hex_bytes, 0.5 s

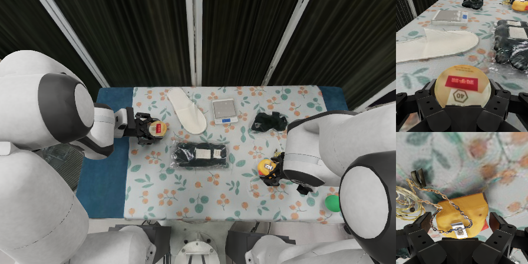R 283 837 211, -35 90 25, -61 -1 -79, 84. L -166 833 379, 82 54 17, 20 0 -98, 71. Camera 859, 0 91 40, 100 0 0

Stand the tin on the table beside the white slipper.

8008018068008008000027FB7FB805800800800A12
